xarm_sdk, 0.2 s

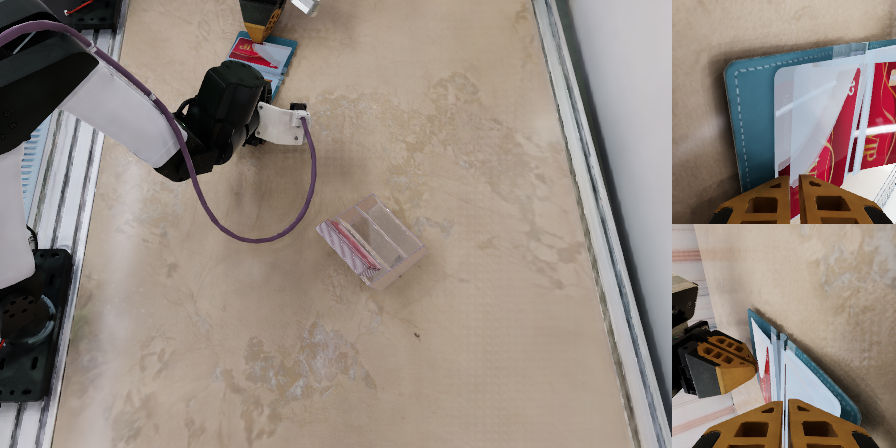R 287 48 35, 25 84 -49, -17 -46 -87, 0. L 276 179 18, -20 -65 -73, -22 -70 68, 0. Camera 382 -537 753, 2 44 -90, 100 -3 1
right.set_servo_cartesian([287.5, 47.8, 34.9, -119.2, 1.3, -17.6])
right.set_gripper_position(0)
left.set_servo_cartesian([275.9, 178.8, 18.5, 137.3, -0.2, -17.3])
left.set_gripper_position(0)

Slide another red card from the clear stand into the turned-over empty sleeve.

right.set_servo_cartesian([296.1, 56.2, 47.2, -117.4, 0.6, -18.0])
left.set_servo_cartesian([275.2, 180.7, 17.6, 137.9, 0.0, -17.6])
